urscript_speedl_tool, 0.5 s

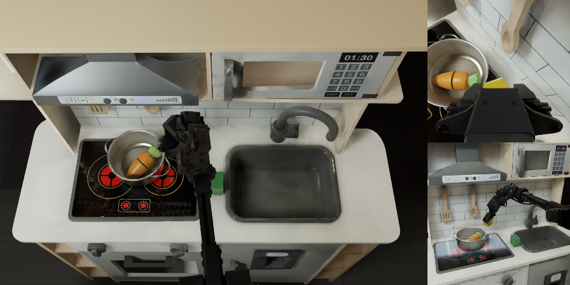R -99 768 426, -36 81 46, 67 -12 73, 38. Camera 869, -2 89 46, 100 2 0

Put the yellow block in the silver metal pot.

speedl(in_tool([0.057, -0.099, 0.037, 0.33, 0.10, -0.55]), a=5)
rq_move(255)
